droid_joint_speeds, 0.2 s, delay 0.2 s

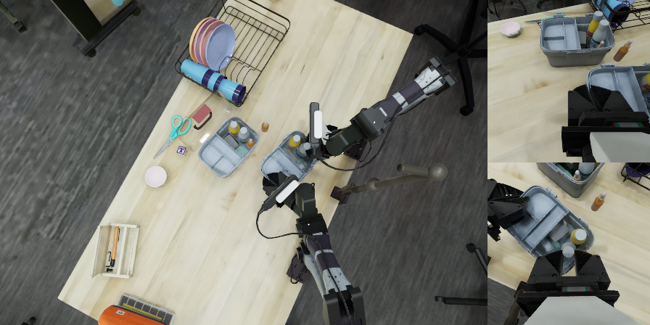R joints 60 49 37 -48 20 29, 167 -83 114, 52 24 -82, 43 -90 1, 24. L joints -51 52 14 4 -26 -17, 245 75 91, 81 -29 -51, -35 -94 -1, 5. Camera 239 257 1244, 9 -16 -98, -90 -45 -1

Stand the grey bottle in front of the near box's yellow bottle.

[-0.01, 0.00, 0.00, 0.01, -0.01, 0.00, 0.60, 0.00, 0.00, 0.00, 0.00, 0.00, 0.00, 1.00]
